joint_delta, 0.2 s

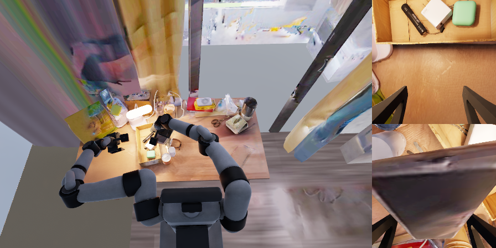R joints -64 -18 -79 -41 -28 -8 -70, 488 145 147, 11 -9 -99, 44 90 -4, 79. L joints -15 90 -28 -103 16 -9 -47, 419 384 163, 28 -37 -88, -96 -17 -23, 62. Camera -153 10 1344, 51 0 -86, -3 -100 -2

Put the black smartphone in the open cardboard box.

R507473510524469478516481 L500500500500500500500501
